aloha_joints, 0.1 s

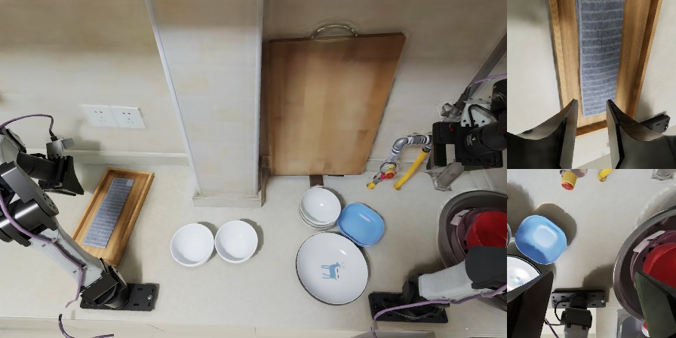R joints -11 85 110 -87 -4 -9, 276 -446 309, 46 -1 -89, -1 -100 1, 87. L joints 43 108 91 -76 28 45, 271 574 126, 29 -37 -88, -9 -93 36, 30. Camera -151 22 876, 57 2 -82, 4 -100 0
[0.749, 1.884, 1.587, -1.320, 0.485, 0.790, 0.35, -0.196, 1.491, 1.914, -1.515, -0.077, -0.166, 1.00]

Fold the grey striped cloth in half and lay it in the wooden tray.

[0.749, 1.867, 1.588, -1.314, 0.483, 0.787, 0.34, -0.196, 1.491, 1.914, -1.515, -0.077, -0.166, 1.00]
